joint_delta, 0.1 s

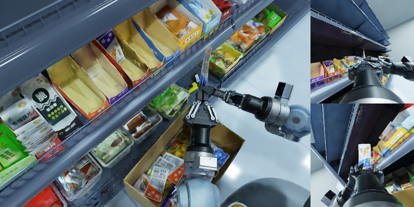R joints -83 71 18 98 64 7 -37, 430 -88 613, 82 53 24, 50 -44 -74, 61. L joints 61 -65 11 -94 -13 -28 7, 433 -86 626, 63 -74 22, -74 -66 -11, 5. Camera 228 291 1179, 38 -37 -85, -69 -72 0

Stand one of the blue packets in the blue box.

R500500500500500500500493 L500500500500500500500497
